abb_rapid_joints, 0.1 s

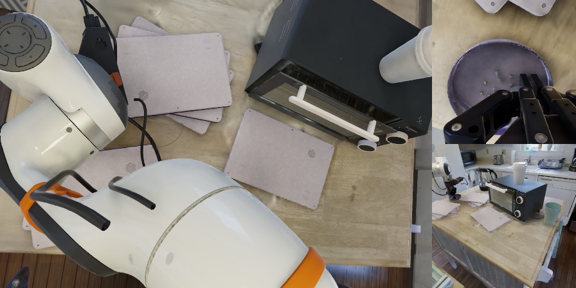R joints 9 44 21 -97 -22 137 -65, 594 317 18, 1 0 -100, -96 -28 -1, 8. Camera 454 202 735, 7 -26 -96, -3 -97 26
MoveAbsJ [9.0,43.5,21.4,-97.3,-21.7,136.8,-64.9], vmax, fine, tool0;
g_MoveTo 7.6;

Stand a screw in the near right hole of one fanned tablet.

MoveAbsJ [9.1,44.2,21.3,-96.6,-21.7,136.9,-64.9], vmax, fine, tool0;
g_MoveTo 8.4;
